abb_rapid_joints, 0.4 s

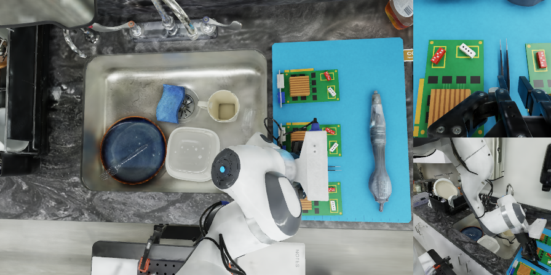R joints -1 14 -32 -137 -63 154 -65, 432 -340 40, 0 -57 -82, -100 -1 1, 21. Camera 444 -185 865, 8 13 -99, 2 -99 -13
MoveAbsJ [-0.8,14.0,-31.6,-136.7,-63.4,154.4,-65.0], vmax, fine, tool0;
g_MoveTo 21.2;

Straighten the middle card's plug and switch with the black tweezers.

MoveAbsJ [-2.1,17.8,-32.0,-134.9,-64.3,157.7,-63.8], vmax, fine, tool0;
